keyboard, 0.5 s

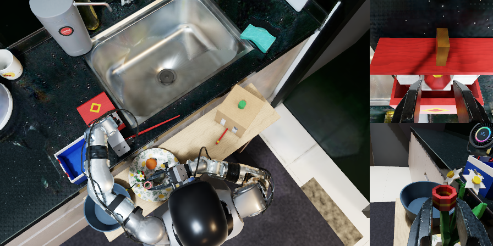R -112 1004 116, -93 -7 -36, -34 -17 92, 23. L -277 1035 332, -27 89 37, -82 -1 -58, 34. Camera 1070, 0 95 30, 100 0 0

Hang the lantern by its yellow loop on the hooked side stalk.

R> a4 f19 w2 x23 L> f1 x1
